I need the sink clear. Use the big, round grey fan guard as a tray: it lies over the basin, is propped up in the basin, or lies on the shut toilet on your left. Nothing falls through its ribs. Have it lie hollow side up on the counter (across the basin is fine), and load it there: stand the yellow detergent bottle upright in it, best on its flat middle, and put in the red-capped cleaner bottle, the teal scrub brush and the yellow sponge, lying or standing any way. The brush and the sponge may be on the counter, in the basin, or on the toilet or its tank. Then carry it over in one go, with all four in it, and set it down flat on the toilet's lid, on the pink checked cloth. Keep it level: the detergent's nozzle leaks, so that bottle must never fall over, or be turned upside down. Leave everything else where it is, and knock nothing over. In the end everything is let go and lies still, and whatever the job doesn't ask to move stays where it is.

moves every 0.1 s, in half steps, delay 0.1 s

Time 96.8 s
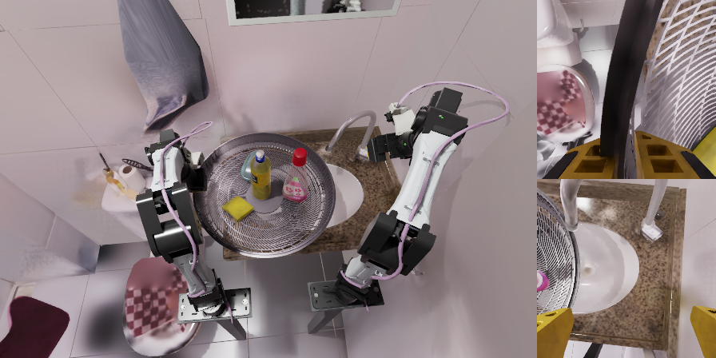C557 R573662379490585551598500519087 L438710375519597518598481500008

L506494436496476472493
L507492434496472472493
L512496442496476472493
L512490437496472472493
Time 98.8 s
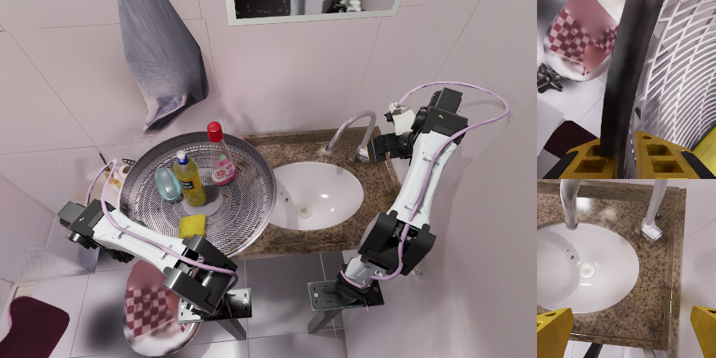C557 R573662379490585551598500519087 L408693324498596526561480576008

L463510498519476485493
L457518499519480485493
L449522495520478487493
L454524499520482487493
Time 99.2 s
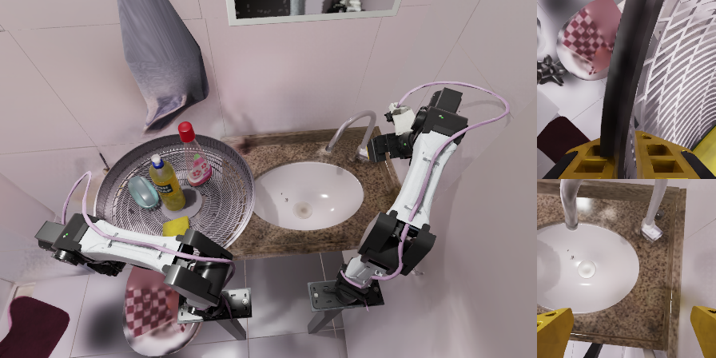C557 R573662379490585551598500519087 L401693317493596526548480585008

L442530492521476489493
L434534490522476493493
L442534495522480493493
L441540493522480493493
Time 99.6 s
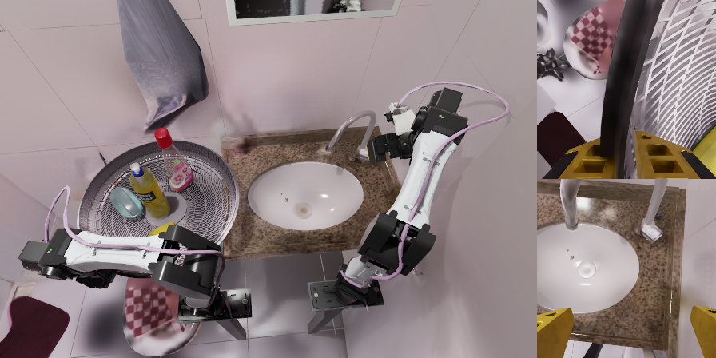C557 R573662379490585551598500519087 L393697310491596525537480591008

L438546492523482495493
L448544498522484493493
L445554493523484495493
L445560493522484498493
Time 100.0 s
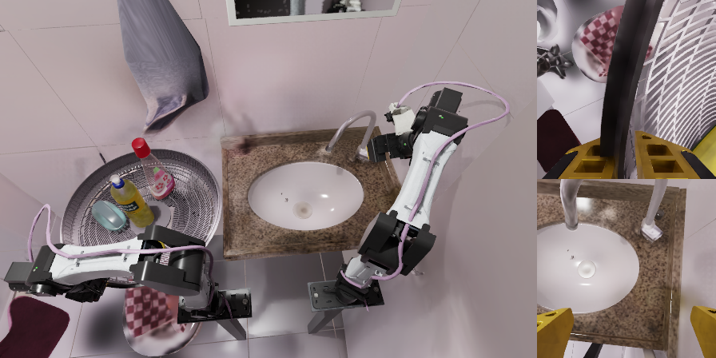C557 R573662379490585551598500519087 L385702304488596524528480594008

L455558496523486495493
L459570496523486492493
L461580494523486492493
L469576501523488492493
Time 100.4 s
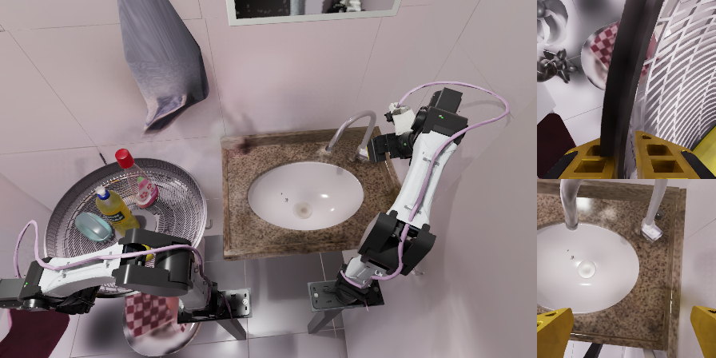C557 R573662379490585551598500519087 L377708298484596523521481596008

L474586500523488492493
L473590498523486495493
L478582502523488495493
L484590501523488495493
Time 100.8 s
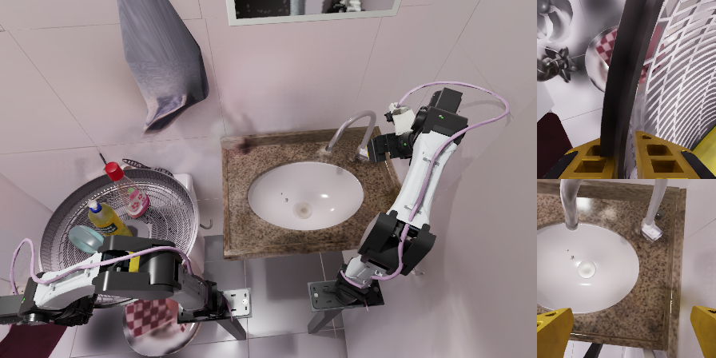C557 R573662379490585551598500519087 L373717293483596522515481597008

L481594500524486496493
L487584506524488496493
L490592507524488496493
L492596505524488496493
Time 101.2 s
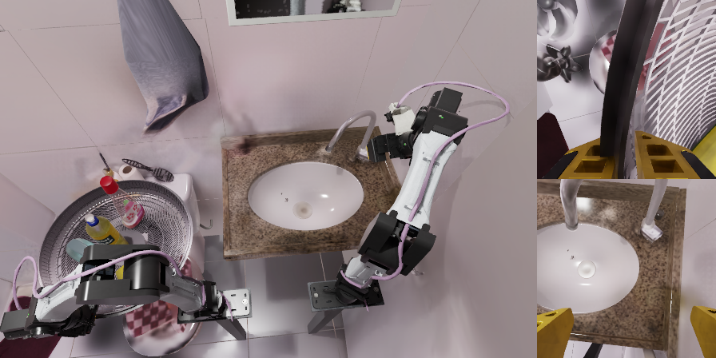C557 R573662379490585551598500519087 L370727288482596521510481598008

L498588511524488496493
L502596511526488495493
L502600511524488496493
L505588516524488496493
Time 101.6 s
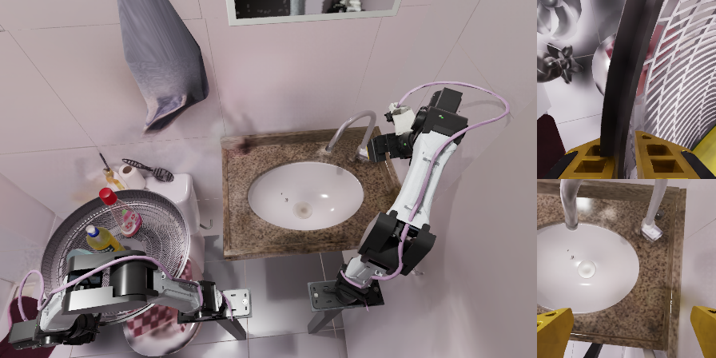C557 R573662379490585551598500519087 L368738285481596520507481598008

L509596518524488496493
L513600516524486496493
L515590519524488496493
L519598519524488496493
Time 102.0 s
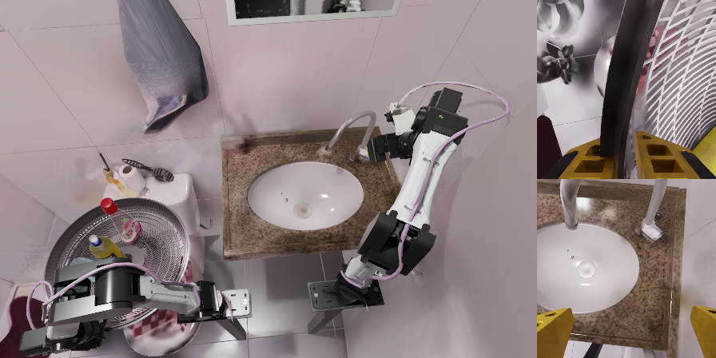C557 R573662379490585551598500519087 L367749282480596519503481598008

L520600520524488496493
L521590525524488496493
L528598525524488496493
L531600525524486496493
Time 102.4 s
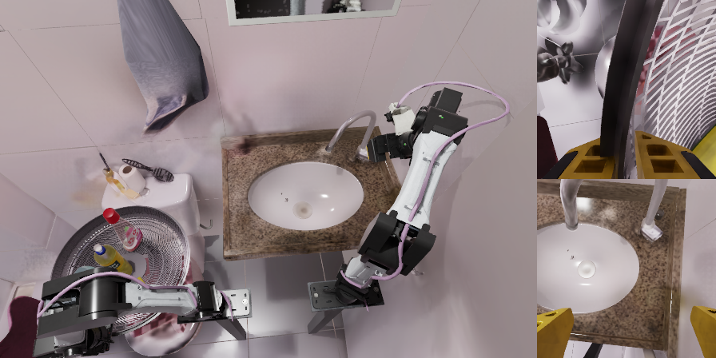C557 R573662379490585551598500519087 L367760280480596519500481598008

L531590525524488496493
L535596528524488496493
L536598529524488496493
L535588532525488498493
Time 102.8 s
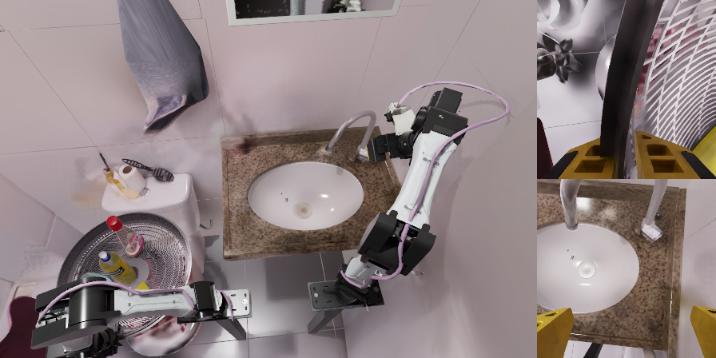C557 R573662379490585551598500519087 L368771278479596518496480598008

L539594532524488496493
L538596530524490496493
L532584532523490499493
L533588533523490499493
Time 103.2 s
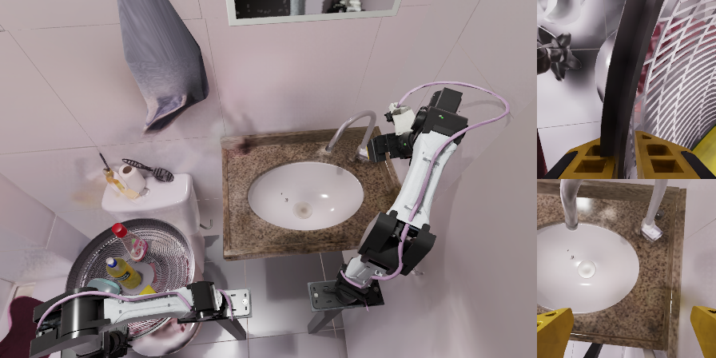C557 R573662379490585551598500519087 L370784278480596518493480598008

L533590533523490499493
L531582533523490499493
L536588534523490499493
L543592537524490496493
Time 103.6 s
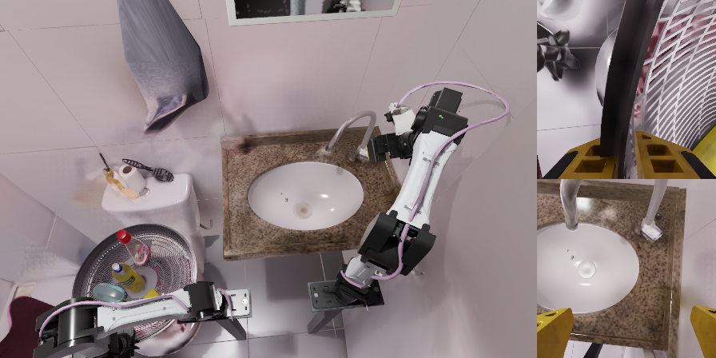C557 R573662379490585551598500519087 L370795277479596518491480597008

L542582539524490496493
L548588541524490496493
L552592543524492496493
L550582541524492496493
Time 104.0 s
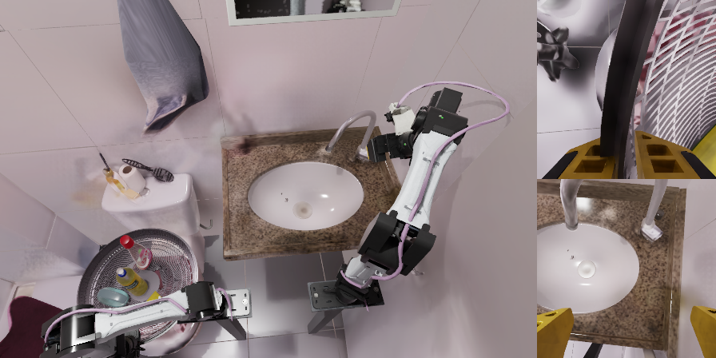C557 R573662379490585551598500519087 L371804276478596518489480597008

L553588542523492495493
L554590543525492494493
L552582543523492495493
L555588545523492495493
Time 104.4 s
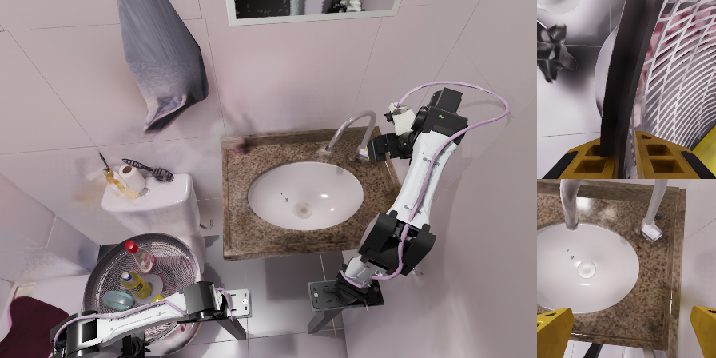C557 R573662379490585551598500519087 L371818276478596518488479597008

L561592546525492494493
L560580545525494494493
L564578547525494494493
L565576549523494492493
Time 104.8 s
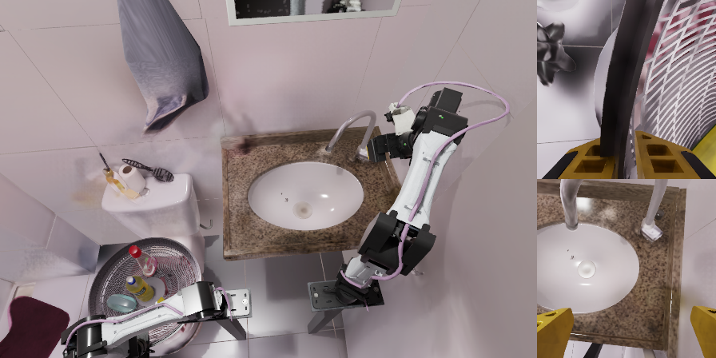C557 R573662379490585551598500519087 L370829276478596517487479597008

L562582548525494494493
L566580550525494491493
L572562553525494491493
L576550548521494489493
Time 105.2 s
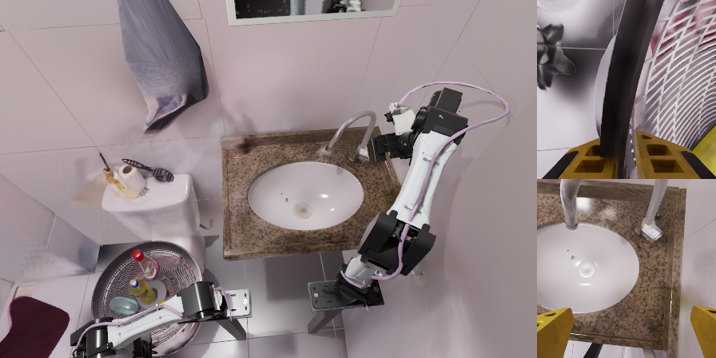C557 R573662379490585551598500519087 L369838275476596517487480597008

L577544541518494488493
L571538540518494488493
L570540535514492489493
L573540532513492487493
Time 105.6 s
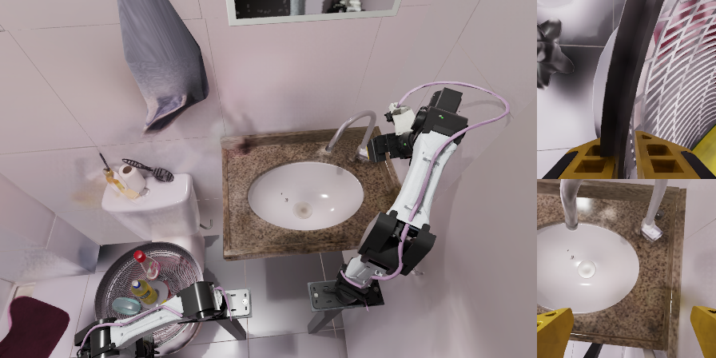C557 R573662379490585551598500519087 L370841275477596517487480597008

L577544531511492488493
L581546529509492485493
L584548527506492484493
L582548523505492485493
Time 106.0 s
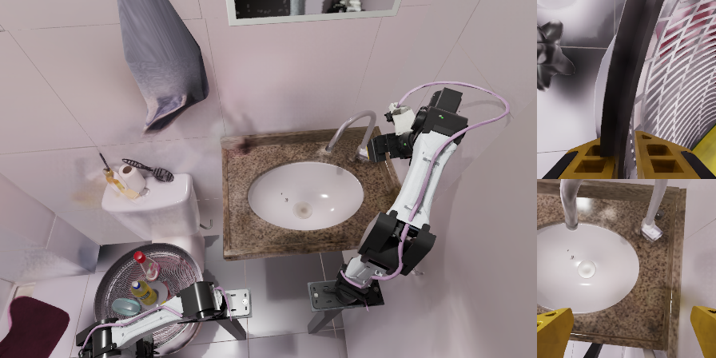C557 R573662379490585551598500519087 L369842275477596516487480597008

L580544524506492487493
L578538528509492487493
L576534529511492488493
L573532532511492488493
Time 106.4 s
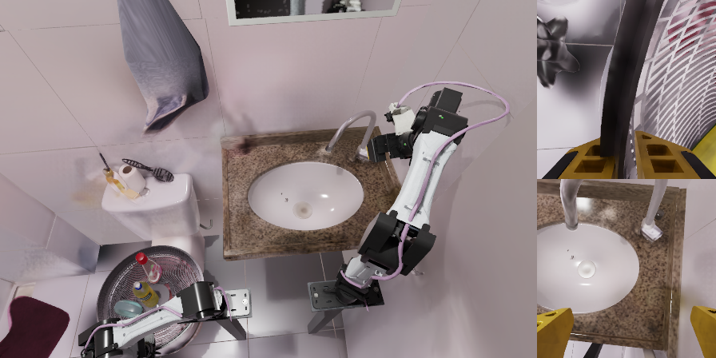C557 R573662379490585551598500519087 L371844274478597513486483598008

L573530532511492488493
L574530533511492488493
L570528531511494488493
L556520528511498491493
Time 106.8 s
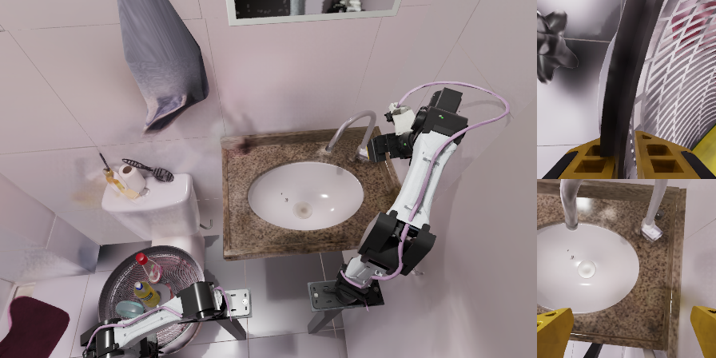C557 R573662379490585551598500519087 L374846275479597514482482597008

L531510518507502496493
L509502511503506501493
L503500508501506502493
L502500506501506502493
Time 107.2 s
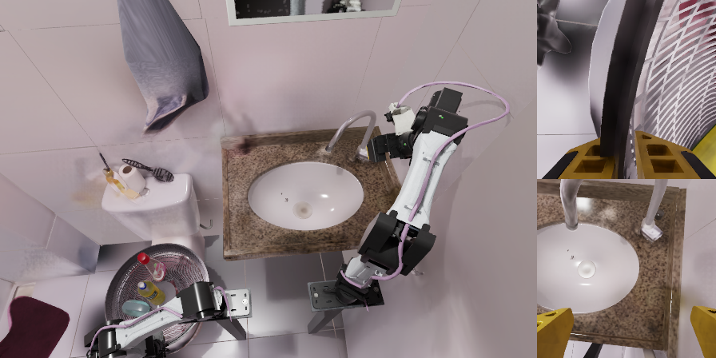C557 R573662379490585551598500519087 L379848277482597516479480596008

L502500506
L503500505
L503500505
L503500505
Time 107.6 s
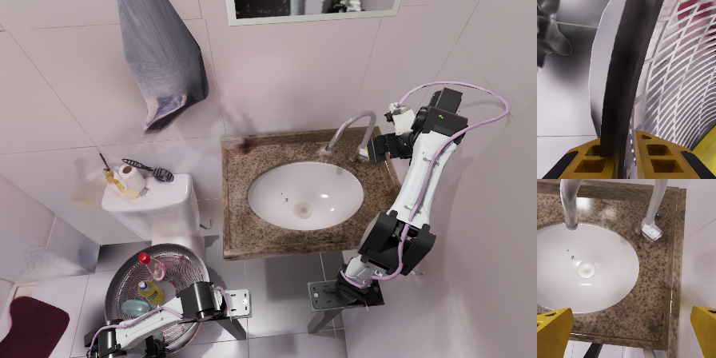C557 R573662379490585551598500519087 L379848277482597516480480596008

L504500507
L506502506
L505500504
L502500503
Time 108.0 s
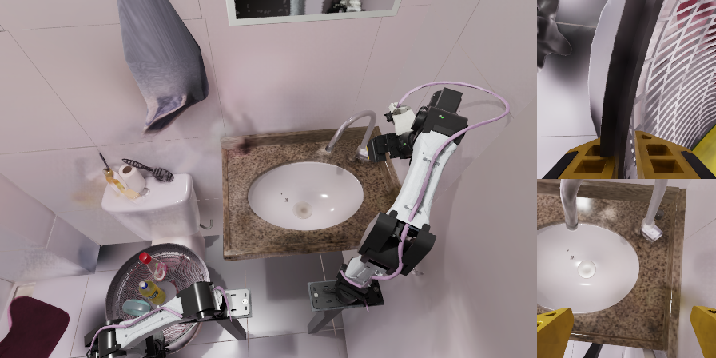C557 R573662379490585551598500519087 L379848277482597516481480596008

L502500503
hold
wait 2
L499500503503500501539
L499500503503500501539
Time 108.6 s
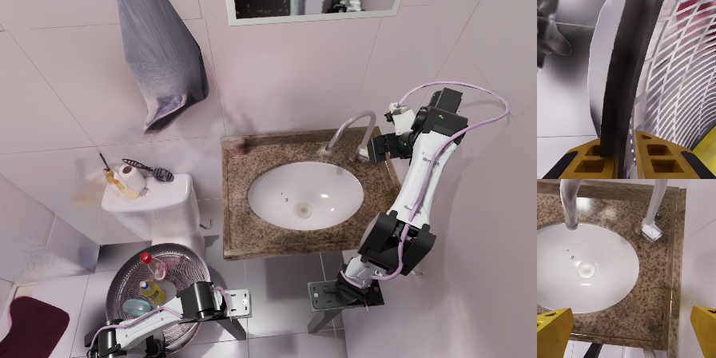C557 R573662379490585551598500519087 L379848278481596518482478596014

L502504492496498498525
L508510471481498493500
L507510470478498492500
L507510470478498492500
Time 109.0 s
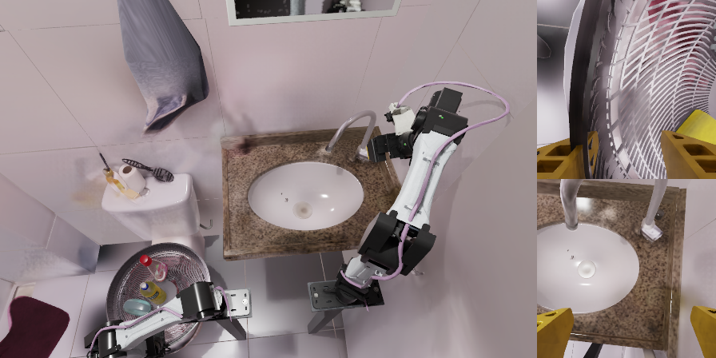C557 R573662379490585551598500519087 L378846281479594527483469594046

L510488465480498494500
L516466461480498494500
L518428455480498494500
L510400446479498497500
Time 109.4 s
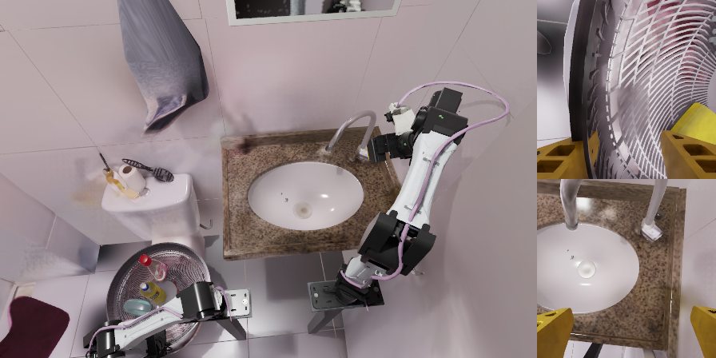C557 R573662379490585551598500519087 L382844282481595527482470594045

L498380437479498501511
L489374431478498507511
L491372434478500507519
L500374441479500504514
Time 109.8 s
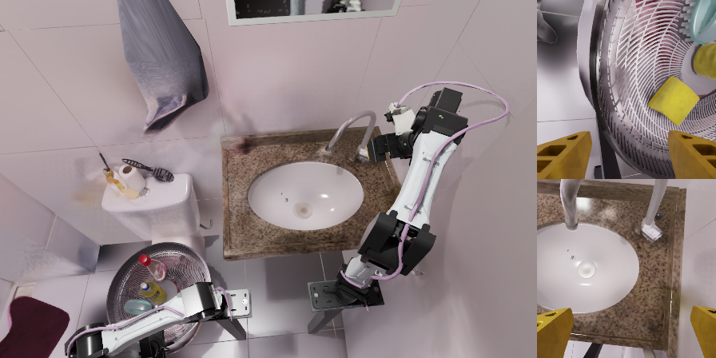C557 R573662379490585551598500519087 L385824279483595527481470593059

L499420451481502500507
L500462460483500499500
L504496466483500496500
L514504474486500493500
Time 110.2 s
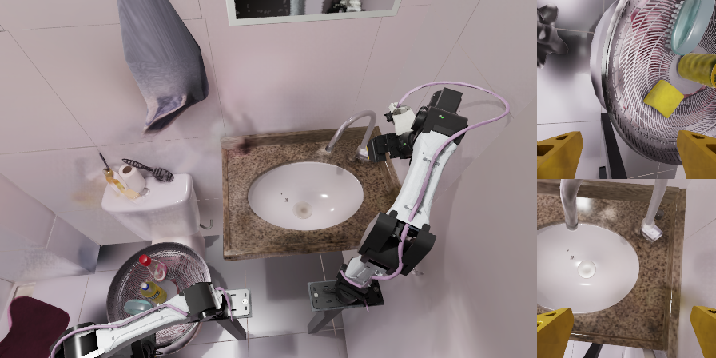C557 R573662379490585551598500519087 L383811275478594525483471594069

L513504472484498494500
L513504472484498494500
L511504474484498494500
L508502476487498494500
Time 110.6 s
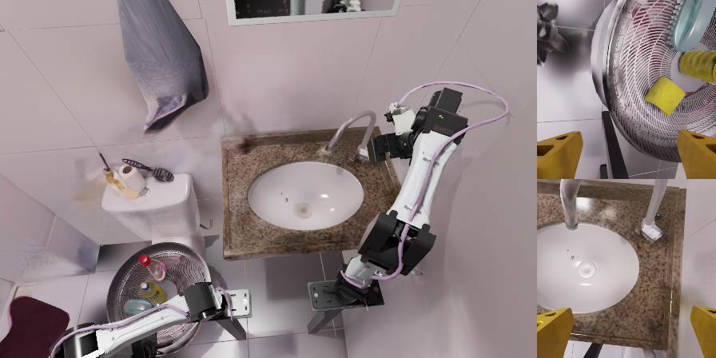C557 R573662379490585551598500519087 L384811275480595524482473595069

L503502479488500496500
L500500486492500498500
L496498491
L495496496
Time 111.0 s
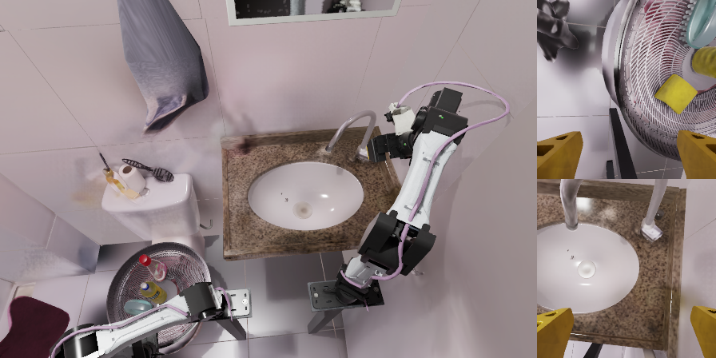C557 R573662379490585551598500519087 L385812272482596519482477596069

L494496499
L496496500
hold
hold
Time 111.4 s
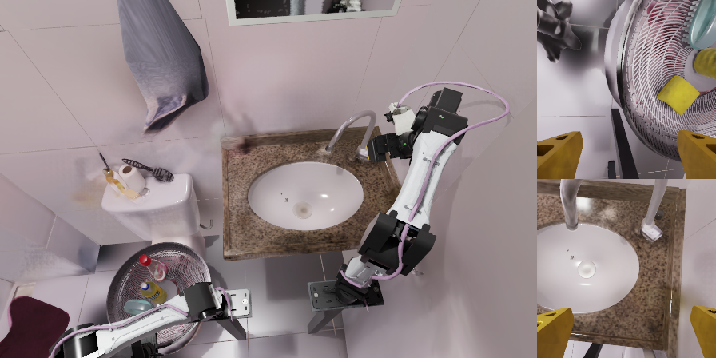C557 R573662379490585551598500519087 L385812272482597518482479596069

hold
hold
hold
hold
